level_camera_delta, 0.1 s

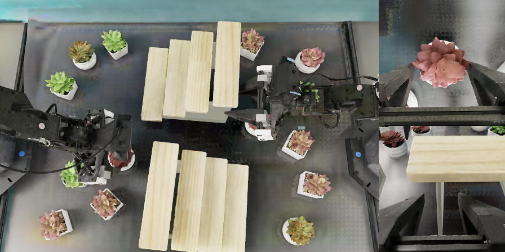R 105 685 262, -92 38 8, 9 -1 100, 37. L -144 751 162, 41 91 -1, -4 0 -100, 61. Camera 811, 2 96 29, 100 -2 0

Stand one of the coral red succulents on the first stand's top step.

R496502501500500500499 L501502501500499500459
